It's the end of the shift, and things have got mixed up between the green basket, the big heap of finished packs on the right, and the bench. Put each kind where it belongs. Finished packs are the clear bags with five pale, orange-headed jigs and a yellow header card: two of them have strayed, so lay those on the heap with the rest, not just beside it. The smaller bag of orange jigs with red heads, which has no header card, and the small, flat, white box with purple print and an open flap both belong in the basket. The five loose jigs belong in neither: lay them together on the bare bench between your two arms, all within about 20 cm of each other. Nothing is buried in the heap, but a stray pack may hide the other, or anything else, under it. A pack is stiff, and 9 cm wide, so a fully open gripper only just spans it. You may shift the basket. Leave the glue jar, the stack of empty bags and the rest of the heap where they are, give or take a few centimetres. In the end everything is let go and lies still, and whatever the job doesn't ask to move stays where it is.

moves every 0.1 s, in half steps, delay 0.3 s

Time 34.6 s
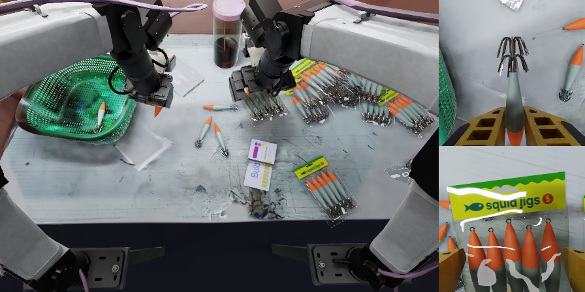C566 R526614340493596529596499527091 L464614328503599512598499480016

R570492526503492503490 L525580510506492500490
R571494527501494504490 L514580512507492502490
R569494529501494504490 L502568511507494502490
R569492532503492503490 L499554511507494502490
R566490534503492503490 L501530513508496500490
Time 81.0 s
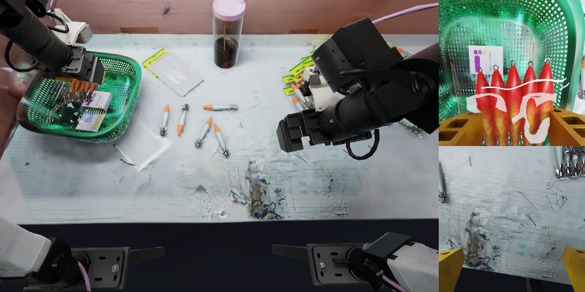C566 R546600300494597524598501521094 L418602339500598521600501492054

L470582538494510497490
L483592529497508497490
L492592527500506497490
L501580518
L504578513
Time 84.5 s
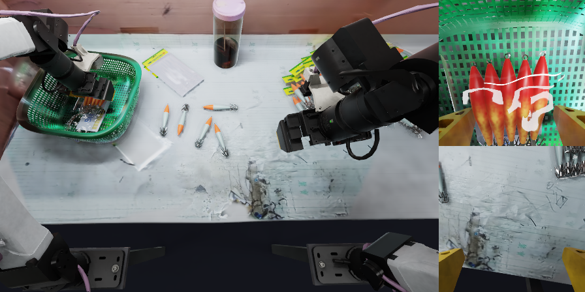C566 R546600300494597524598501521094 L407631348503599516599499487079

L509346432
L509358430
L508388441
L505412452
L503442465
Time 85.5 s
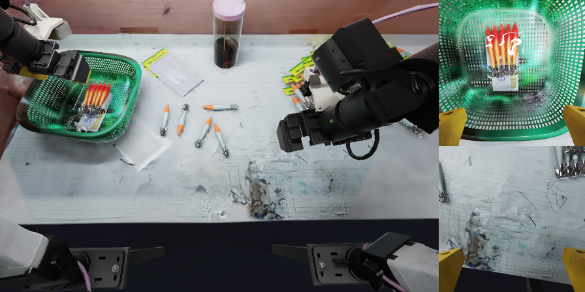C566 R546600300494597524598501521094 L409598336503599516599499487093

L497470500507500502500
L499478499
L499490499
hold
L499504501
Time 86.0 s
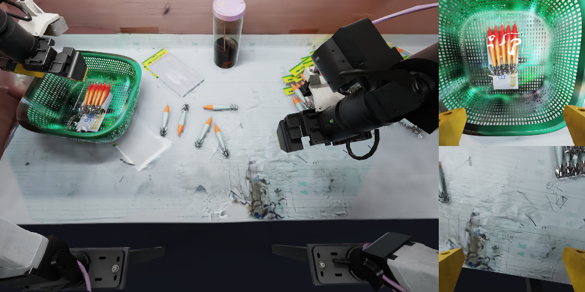C566 R546600300494597524598501521094 L409595335503598517599499487093

L499504501
L499504501
L499504501
L499504501
L499504501
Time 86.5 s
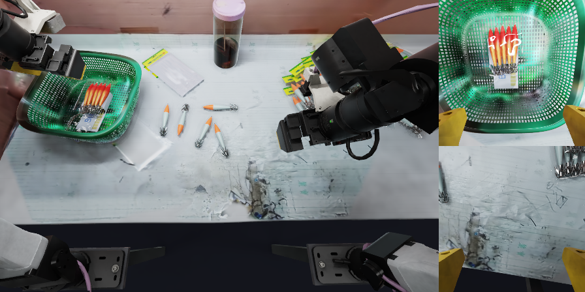C566 R546600300494597524598501521094 L409593335503598519599500487093

L499504501
L499504501
L499504501
L499504501
L499504501
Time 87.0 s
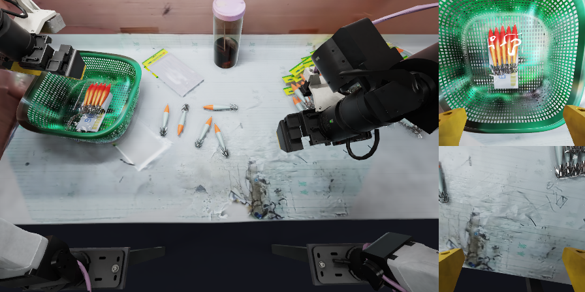C566 R546600300494597524598501521094 L409593335503598519599500487093

L499504501
L499504501
hold
hold
hold
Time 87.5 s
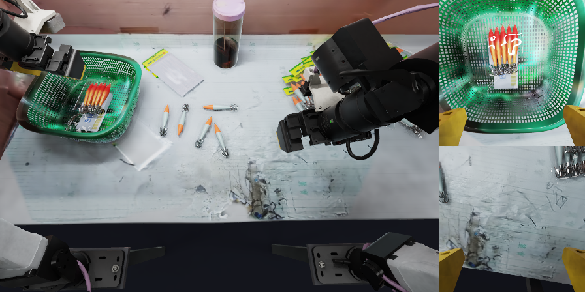C566 R546600300494597524598501521094 L409593335503598519599500487093

done
